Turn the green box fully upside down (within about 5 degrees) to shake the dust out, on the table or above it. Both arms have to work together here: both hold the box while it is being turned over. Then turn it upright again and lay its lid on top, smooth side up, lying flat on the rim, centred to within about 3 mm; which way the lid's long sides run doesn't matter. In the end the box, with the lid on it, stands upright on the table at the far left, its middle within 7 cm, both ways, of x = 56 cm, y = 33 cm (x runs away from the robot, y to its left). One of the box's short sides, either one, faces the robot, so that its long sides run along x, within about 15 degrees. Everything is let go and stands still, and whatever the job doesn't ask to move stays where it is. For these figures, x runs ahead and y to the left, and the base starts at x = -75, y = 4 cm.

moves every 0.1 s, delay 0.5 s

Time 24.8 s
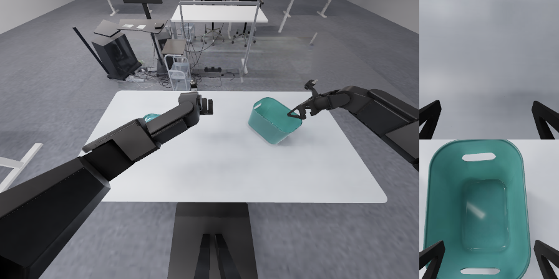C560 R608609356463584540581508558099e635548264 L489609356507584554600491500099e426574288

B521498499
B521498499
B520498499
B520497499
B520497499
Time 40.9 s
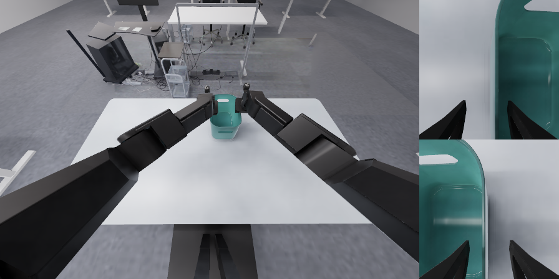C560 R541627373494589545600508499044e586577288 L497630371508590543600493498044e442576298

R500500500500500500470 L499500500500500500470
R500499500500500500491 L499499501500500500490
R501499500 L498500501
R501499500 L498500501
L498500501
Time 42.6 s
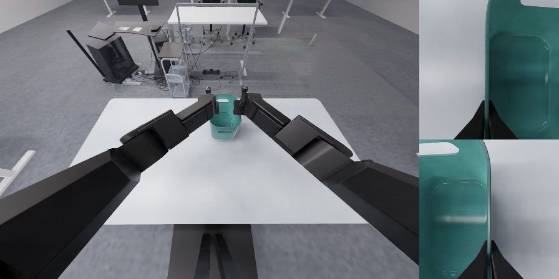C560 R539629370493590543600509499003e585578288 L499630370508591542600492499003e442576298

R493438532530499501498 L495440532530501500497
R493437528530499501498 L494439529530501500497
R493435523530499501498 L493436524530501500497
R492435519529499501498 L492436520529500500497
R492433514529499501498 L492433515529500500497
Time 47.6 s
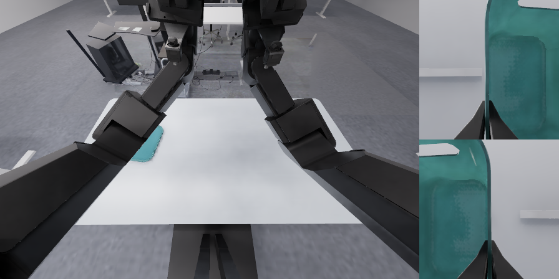C560 R524496323491411456600491498003e575575295 L484495324508410456600509500003e428570299

hold
R499499505497500500498 L499499506496500500497
R498498510493500500498 L499499511493500500497
R497499523485500500498 L497500525484500500497
R495502535477500500498 L495502536477500500497
R495509544472500500498 L494509544473500500497
R494516549470499499498 L493517549470500500497
R494525552469499500498 L493525551469500501497
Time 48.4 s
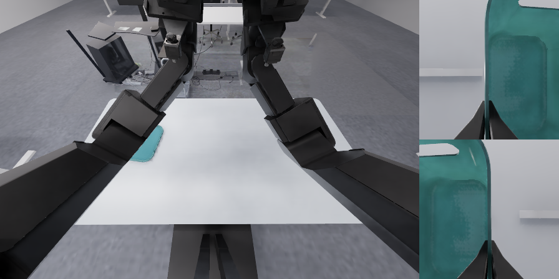C560 R524495324492409459600492498003e574575295 L483494326508409459600509500003e428570299

R494528551469500500498 L493529551469500501497
R494534551468500500498 L492534551469500501497
R495538549469500499498 L493539549470500501497
R495544547469500500498 L493544547469499501497
R495548545469500500498 L493548545469499502497
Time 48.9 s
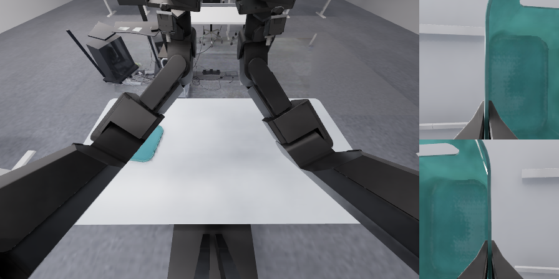C560 R521495344492400503600492502003e573576294 L481495346507400504600506495003e426571298

R494553541469500500498 L493553541470500501497
R494556538469500500498 L492557538470500501497
R494561534469500500498 L492561534469500501497
R494563530469500500498 L491563530469499501497
R494566525469500500498 L492565523470499501497
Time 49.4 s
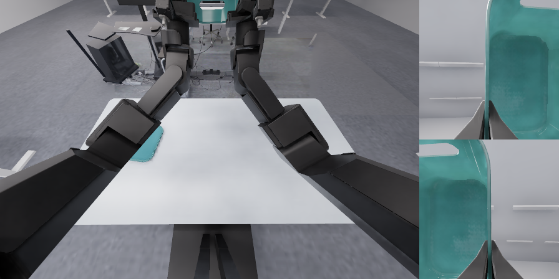C560 R519510368493416554600495506003e571579293 L479510370508417555600504492003e423573295

R495568521469500500498 L493567519470500501497
R494571515469500500498 L492570514470500501497
R494572511469500500498 L491571510470500501497
R494572505470500500498 L491572504470500501497
R494572500469500500498 L491571499470499501497
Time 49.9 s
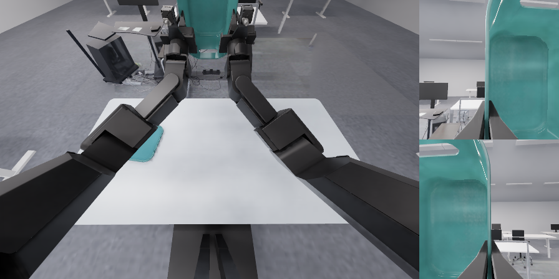C560 R516535385494456590600500507003e569581292 L476536387509457590600500490003e420574293

R494572494469500500498 L491571492469499500497
R494570490470500500498 L492570488470500500497
R494569484469500500498 L491568483469500501497
R495568480469500500498 L492566479469499501497
R495564475470500500498 L493562473470500500497
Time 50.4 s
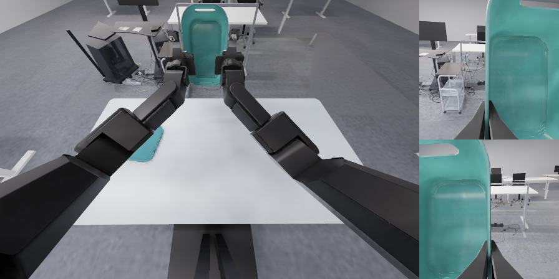C560 R513567390494509599600504506003e566582291 L473568391509509599600496491003e417574291

R494562471470500499498 L492560470470500500497
R494554469472500500498 L491553468472499501497
R495550468473500500498 L493548467473499501497
R497540472478500500498 L494538471478500500497
R497532475482500500498 L494529476483500500497
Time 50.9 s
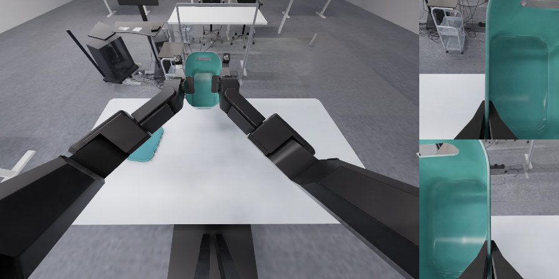C560 R510597383493558581600508503003e564583291 L470598383509559581600492494003e414574290

R498522482488500500498 L495520483488500500497
R499518487492500500498 L496515488492500500497
R500513491495501500498 L497511493495499500497
R500511493496501500498 L497508495497499500497
R501510494 L498507496
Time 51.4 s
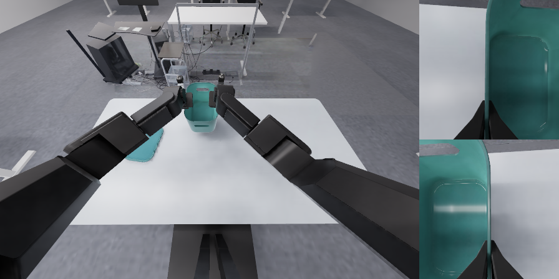C560 R508615370493586551600509499003e562583291 L467617369509586551600491498003e413573290

R501509495 L498507496
R501509495 L499507496
R501509495 L498507496
R501508496 L498505497
R501505497 L499504497
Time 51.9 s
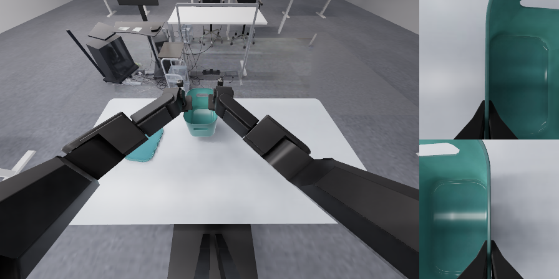C560 R507617368493588547600509499003e561583291 L467619367509588546600491498003e413573290

R501504497 L499503498
R501503498 L499502499
hold
hold
hold
B501504500
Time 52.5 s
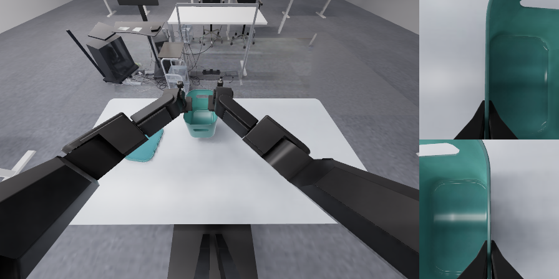C560 R507619367493589545600509498003e561583291 L467620366509589545600491498003e412573290

B503509500
B504513500
B505517500
B505519500
B505519500
B505519500
B505519500
B506519500
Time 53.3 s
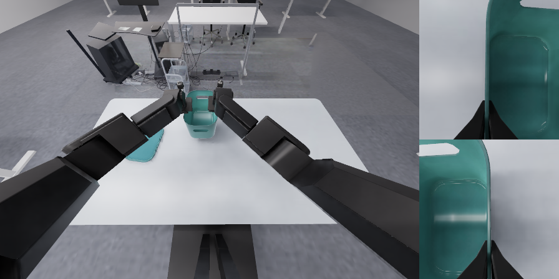C560 R506619367493589545600509498003e560583291 L466621367509589544600491498003e411573290

B506520500
B506520500
B505520500
B505520500
B505519500
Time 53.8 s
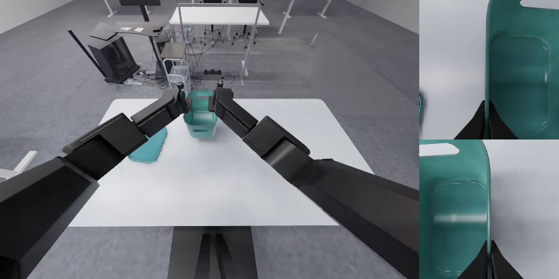C560 R512617364493589545600509499003e566581289 L471618364508589544600491499003e417571287

B505519500
B506519500
B506519500
B506519500
B506519500
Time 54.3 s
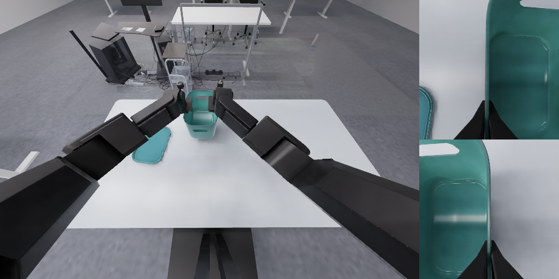C560 R507618362492589545600509499003e562582287 L467619361508589544600491499003e414571284

B505519500
B505519500
B505520500
B505520500
B506520500
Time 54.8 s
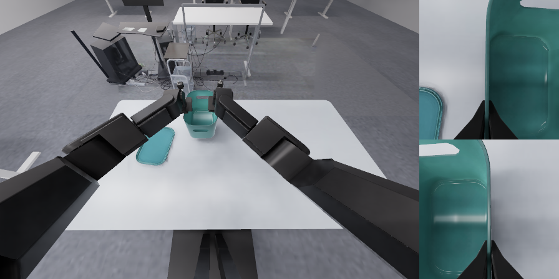C559 R508616366492589544600509501003e564580291 L468617365508589544600491501003e416569287

B506519500
B506519499
B505519499
B504515500
B503510500
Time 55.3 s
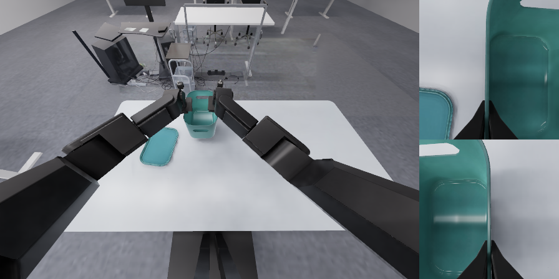C559 R508614364493589545600509498003e561578288 L467615364509589544600491498003e413567287

B502506500
hold
hold
hold
hold
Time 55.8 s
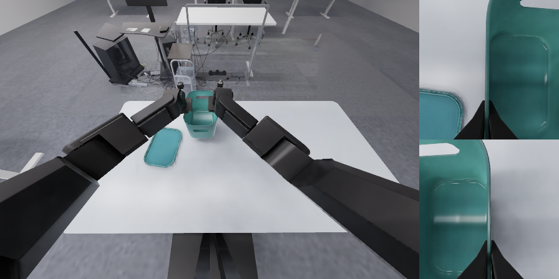C560 R508618368492589545600509500003e564582292 L468620367508589544600491500003e415572289

R501506500 L501505500
R501512500 L502511500
R502518498 L502518498
R502521498 L503520498
R502518499 L503517499
R502515500 L503514500
R502510501 L503509500
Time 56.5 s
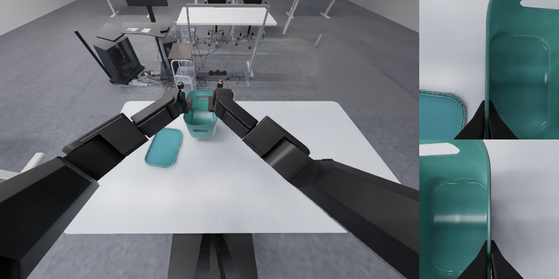C560 R510619364492589546600509500003e565582288 L470620363508589545600492499003e417571286

R502507501 L503507500
R502503501 L503502501
R502501501 L504501501
R503501501 L503501501
R502501501 L503501501
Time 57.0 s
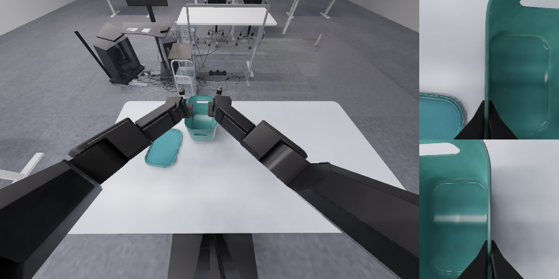C560 R510627363492589545600508500003e564584286 L470628363508589544600492499003e418574285

R502501501 L503501501
L503501500
L504501500
L503501500
R500500500500499499530 L503501500500501500529
R500500500500499499530 L503500500500501500529
R500500499500500500522 L504500499499501500523
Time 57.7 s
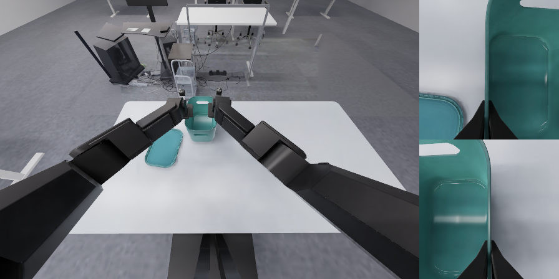C560 R510627364492589545600509500003e563584286 L470628363508589544600492499003e419574284

L507497499500501499505
L505497500
L505497500
L505498500
R500490499 L504489500
R500480500 L504480500
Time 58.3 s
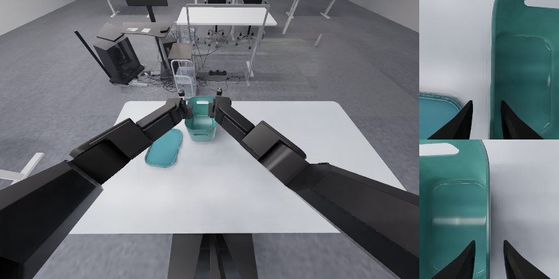C560 R510628364492589545600509500031e563584286 L469629363507590544600492500030e419574285

R501459501503499500500 L502459500
R504442502505498500500 L498441502
R508437494515494503500 L476446497502503502500
R513443483523492505500 L459465485498505503500
R520462463525490507500 L444489471494505504500
R521475453525489507500 L440500466493504504500
R521472453526489508500 L445512465493504504500
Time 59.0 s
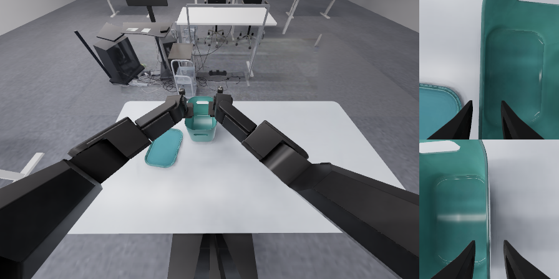C560 R511619360492590542600510499031e569585284 L470619361508591540600490501030e414571284

R522466458526490508500 L448517468494504503500
R524467460524491508508e549500448 L451527470494503503500
R523471460522491507508 L450535472494502503500
R523475462521492506510 L454544473493502503500
R522476464520492506506 L450549476493500504500
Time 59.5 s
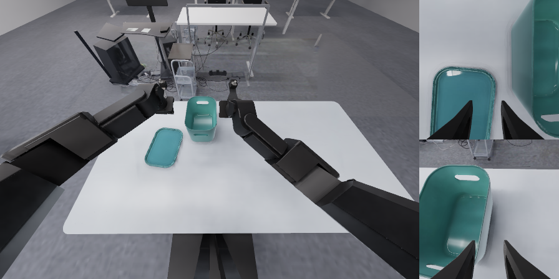C560 R520600347475562574597515521031e589589268 L446613350506595532600496493030e397562276

R520481469516494505507 L455543478493499503505
R518484476513495503500 L460537480494499504505
R510489485509497502500 L471526486495499503500
R508493491505498501500 L479518489496499502500
R503495496503499501500 L487509494
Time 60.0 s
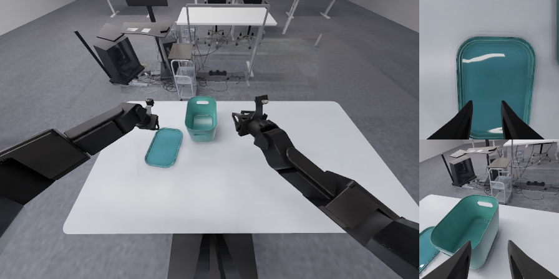C560 R530586328455523587589514543043e610588244 L427629338506597524599498485030e386559264

R503497499 L490505494
R502498500 L492503495
R501498500 L493503495
R501498500 L492503495
R501498500 L492503495
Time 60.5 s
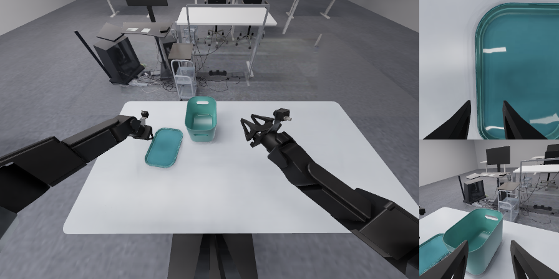C560 R535582320450508586586510550047e620583234 L418640333504598519599499485034e385560261

L493502496
L497501498
hold
hold
hold
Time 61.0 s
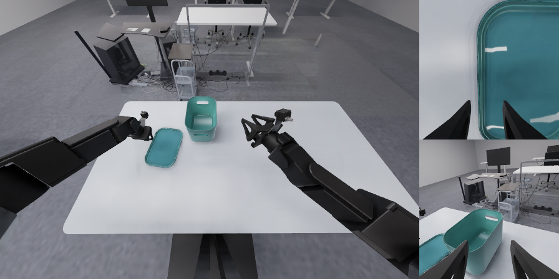C560 R535581320450508586586510549047e620583233 L417641332503598518599499485034e385560261

L500506500
L499512500
L500522500
L502528501
L506527500
L505522500
L503515501
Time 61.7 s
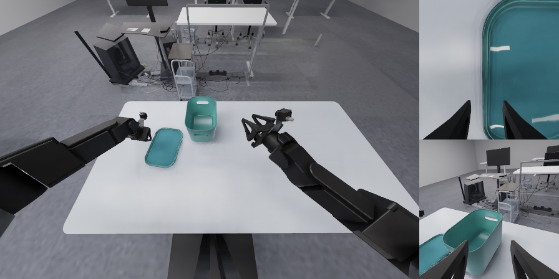C560 R535581320450508586586510549047e620583233 L414642332502598518599500486034e385560261

L504512502
L506509501
L507507501
L506503501
L507502502
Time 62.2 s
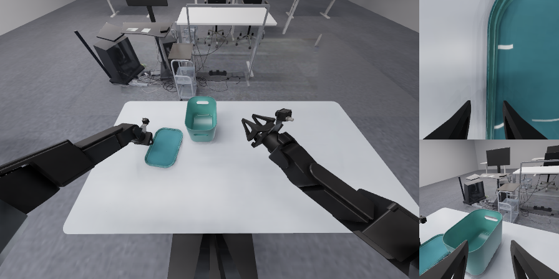C560 R535581320450508586586510549047e620583233 L413653332503598517599500487034e388564262

L507501502501501500465
L507501502501501500465
L508501501500501500479
L508501501500500499492
L508500502500501499492
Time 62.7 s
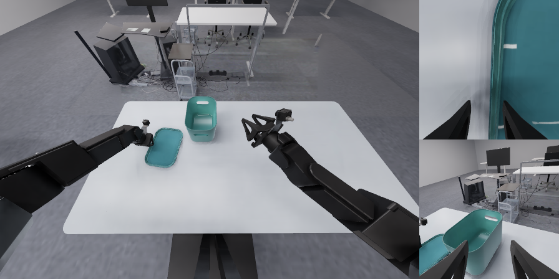C560 R535581320450508586586510549047e620583233 L413655332502599517599500487034e389565262

L508500501500501499492
L507500502
L507500502
L507500502
L507500502
